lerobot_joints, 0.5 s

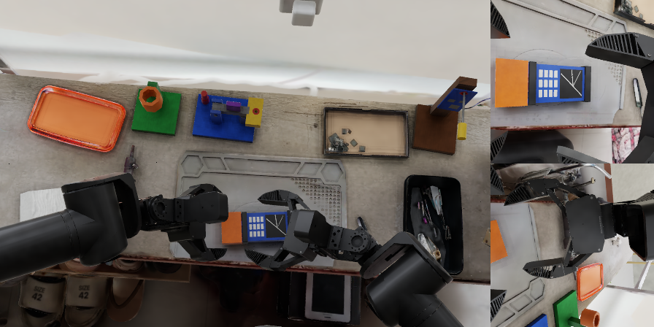R joints 3 -29 36 -111 -2 19 40, 312 49 116, 20 87 -46, 97 -23 -2, 94. L joints -58 58 -99 -112 34 25 -21, 316 93 61, 4 -58 -82, -100 -7 0, 94. Camera 155 48 1155, 26 1 -97, 4 -100 0
{"right_j1.pos": 2.9, "right_j2.pos": -28.7, "right_j3.pos": 35.8, "right_j4.pos": -110.5, "right_j5.pos": -1.5, "right_j6.pos": 18.9, "right_j7.pos": 39.8, "right_grip.pos": 100, "left_j1.pos": -58.4, "left_j2.pos": 58.2, "left_j3.pos": -99.3, "left_j4.pos": -112.1, "left_j5.pos": 34.3, "left_j6.pos": 25.1, "left_j7.pos": -20.5, "left_grip.pos": 100}

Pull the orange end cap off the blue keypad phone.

{"right_j1.pos": -16.3, "right_j2.pos": -36.1, "right_j3.pos": 49.2, "right_j4.pos": -98.2, "right_j5.pos": -0.7, "right_j6.pos": 15.8, "right_j7.pos": 51.8, "right_grip.pos": 100, "left_j1.pos": -58.4, "left_j2.pos": 58.2, "left_j3.pos": -99.3, "left_j4.pos": -112.1, "left_j5.pos": 34.3, "left_j6.pos": 25.1, "left_j7.pos": -20.5, "left_grip.pos": 100}
